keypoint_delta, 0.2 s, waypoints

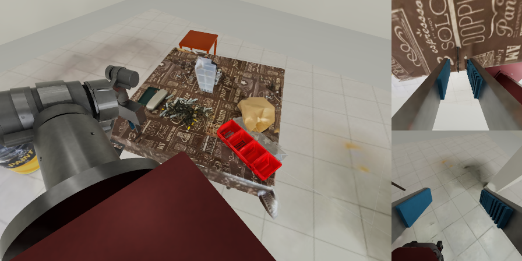R 660 655 -56, 59 68 43, 59 0 -81, 74. L -279 680 536, 0 100 1, 87 0 -50, 25. Base. Head 52 53. Camera 747, 0 79 61, 100 0 0

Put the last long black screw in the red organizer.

R500499500501500501501500501 L498513499503499498495499502 B500500500 E500500
